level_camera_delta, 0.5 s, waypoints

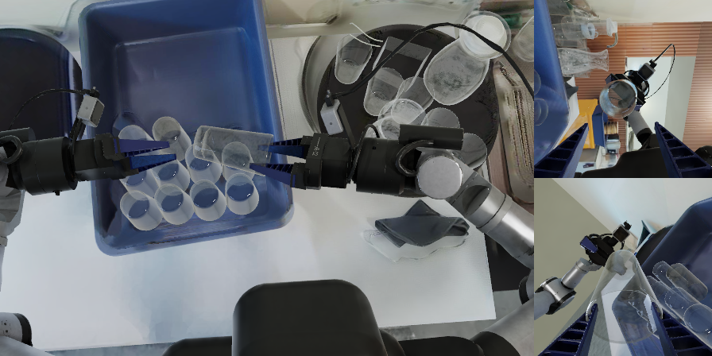R -12 981 252, -98 11 17, 20 71 68, 61. L -164 976 260, 98 0 19, 0 -100 0, 76. Camera 1269, 0 98 21, 100 0 0

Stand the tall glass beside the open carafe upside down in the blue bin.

R494496498501501506459 L501499499501500500501
